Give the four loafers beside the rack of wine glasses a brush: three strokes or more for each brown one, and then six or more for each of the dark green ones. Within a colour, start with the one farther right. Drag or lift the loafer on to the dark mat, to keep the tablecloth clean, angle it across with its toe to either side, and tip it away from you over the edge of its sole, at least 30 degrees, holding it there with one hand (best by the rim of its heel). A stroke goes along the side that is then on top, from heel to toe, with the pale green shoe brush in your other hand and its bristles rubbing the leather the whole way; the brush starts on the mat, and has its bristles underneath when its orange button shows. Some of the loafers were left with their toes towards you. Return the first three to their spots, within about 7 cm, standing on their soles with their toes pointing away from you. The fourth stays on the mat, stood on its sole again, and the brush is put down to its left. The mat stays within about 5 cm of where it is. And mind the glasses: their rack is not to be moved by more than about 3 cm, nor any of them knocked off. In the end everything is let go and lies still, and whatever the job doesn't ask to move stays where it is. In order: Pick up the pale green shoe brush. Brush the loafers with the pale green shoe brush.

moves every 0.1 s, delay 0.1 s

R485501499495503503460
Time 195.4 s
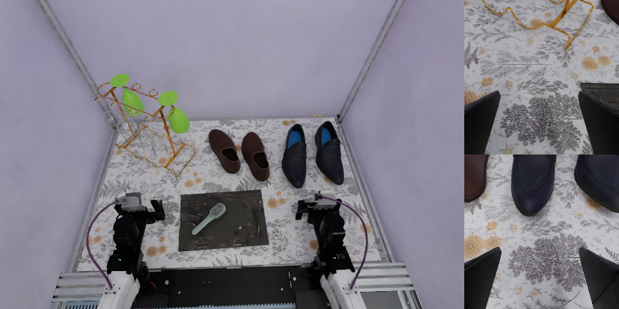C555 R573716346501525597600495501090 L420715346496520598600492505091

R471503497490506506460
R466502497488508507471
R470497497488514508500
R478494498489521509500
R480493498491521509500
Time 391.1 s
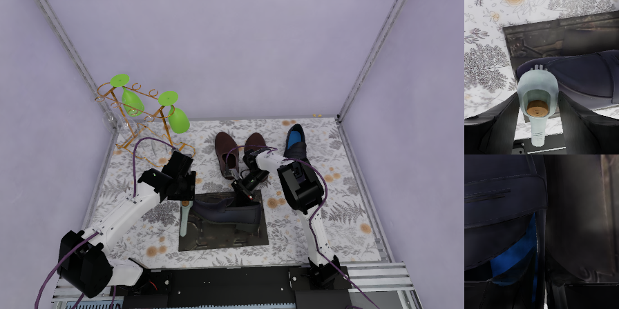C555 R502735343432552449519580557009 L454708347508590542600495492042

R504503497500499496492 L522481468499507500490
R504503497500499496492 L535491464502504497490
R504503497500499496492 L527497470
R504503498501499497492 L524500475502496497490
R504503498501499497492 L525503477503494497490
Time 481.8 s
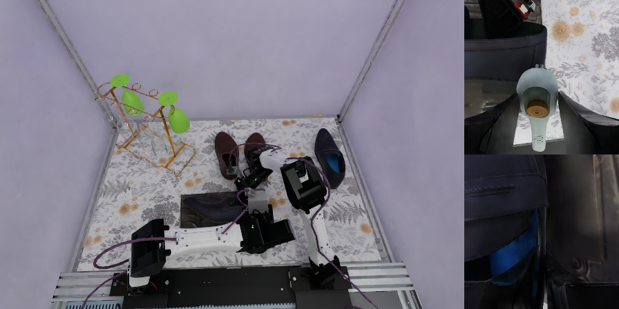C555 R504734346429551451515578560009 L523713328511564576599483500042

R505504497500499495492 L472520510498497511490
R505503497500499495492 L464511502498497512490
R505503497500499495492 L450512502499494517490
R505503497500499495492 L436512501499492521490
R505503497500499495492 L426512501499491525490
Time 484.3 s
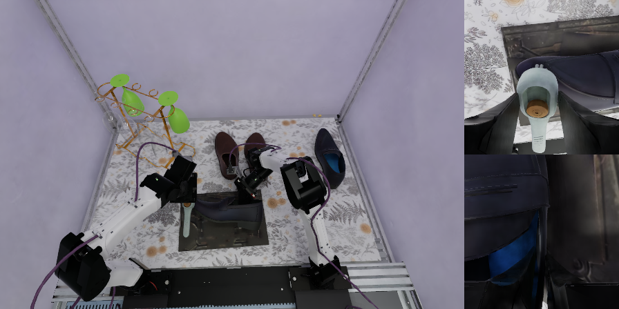C555 R504734346429551451515579560009 L457710347507588547600494496042

R506504497500498495492 L525476471502508498490
R506504497500499495492 L538485469505505495490
R506503498500499496492 L531492475503501495490
R506503497500499496492 L529495480504496494490
R506503497500499496492 L531497482505494494490
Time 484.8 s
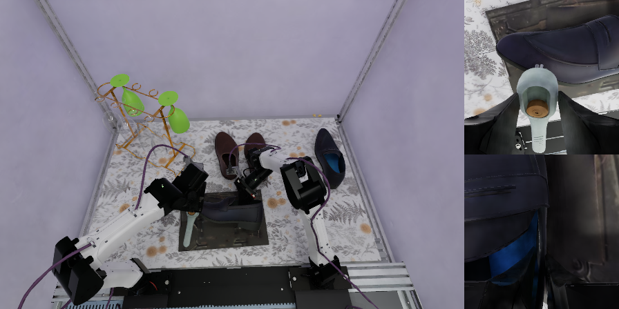C555 R504734345429551451515578560009 L467705337509588547599497485042

R506503498500499496492 L537497480506494494490
R506503497500499496492 L533498483505495494490
R506503497500499496492 L533502487505494494490
R506503498500499496492 L535503489506493493490
R506503497500499496492 L542503487507493492490
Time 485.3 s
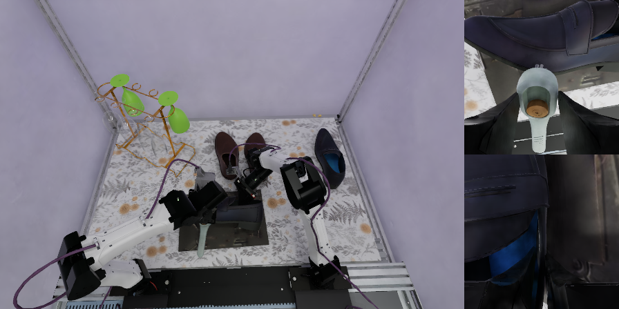C555 R504734345429551451515578560009 L477706329508585553599498488042

R506503497500499495492 L538500490506495492490
R506503498500499496492 L540501494507494491490
R506503498500499496492 L542502497507493491490
R506503498500499496492 L547505496508493491490
R506503498500499496492 L541504496506495491490
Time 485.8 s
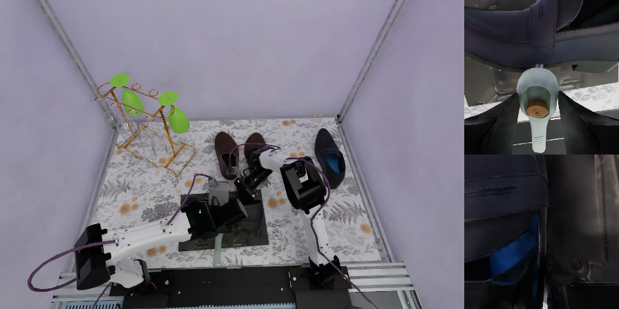C555 R504734345429551451515578560009 L492710324508580559600496491042

R506503498500499496492 L542500500507495491490
R506503498500499496492 L543495505508494490490
R506503498500499496492 L551493508510494490490
R506503498500499496492 L541495505508495491490
R506503498500499496492 L541495503507496492490
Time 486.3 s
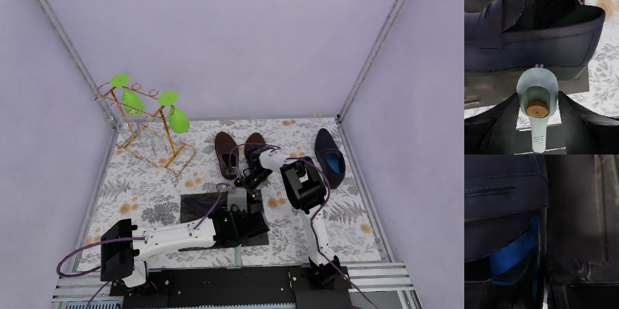C555 R504734345430551451515578560009 L507711323510574566599491494042

R506503498500499495492 L541493504508495492490
R506503498500499495492 L549491505509495492490
R506503498500499496492 L537494505507495494490
R506503498500499496492 L522508512505497496490
R506503498500499496492 L509519521503498498490
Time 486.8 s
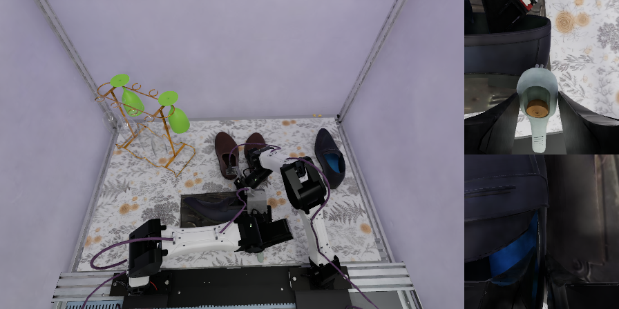C555 R504734345430551451515578560009 L523711324512568572599486497042

R506503498500499496492 L507525527502498498490
R506503498500499496492 L488524524502496504490
R506503498500499496492 L471518516502495510490
R506503498500499496492 L462509507502495513490
R506503498500499496492 L447509506502493517490
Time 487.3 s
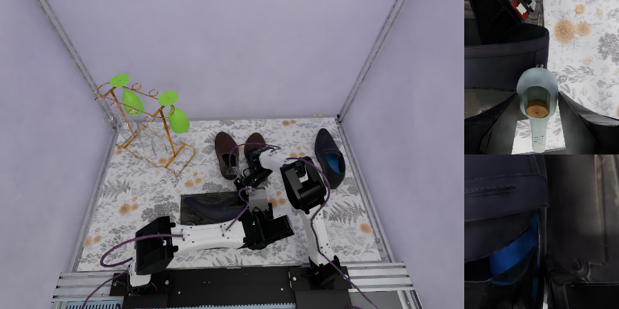C555 R504734345430551451515578561009 L523716329511566574599484500042

R506503497500499496492 L434508505502491522490
R506503498500499496492 L423509505502490526490
R506503498500499496492 L425509505502492527490
R506503498500499496492 L419509507501493527490
R506503498500499496492 L428509508500495526490
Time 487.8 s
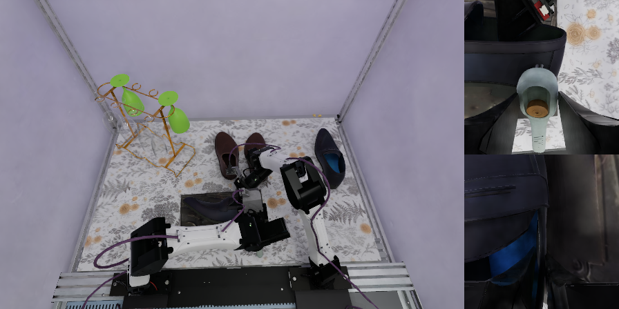C555 R504734345430551451515578561009 L517715328505566575599486506042

R506503498500499496492 L421507509499495526490
R506503498500499496492 L422504511499496524490
R506503497499499496492 L417502515495498521490
R506502497499499496492 L428501515495499519490
R506503497499499496492 L429500518492500517490
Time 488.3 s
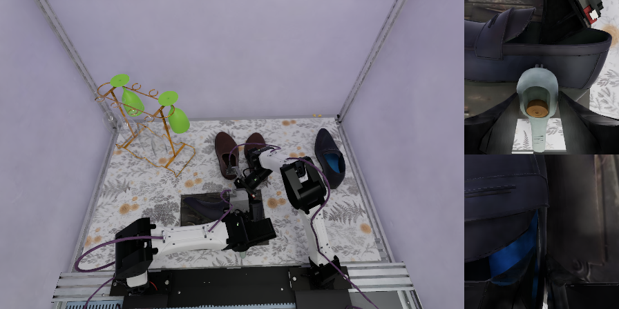C555 R504734345430552451515578561009 L501713329498567574600494507042

R506503498499499496492 L432502518490502516490
R505503498500499496492 L427505519487504514490
R505503498500499496492 L419506523485506515490
R505503498500499496492 L424509521484507514490
R506502497499499496492 L430513517483511513490
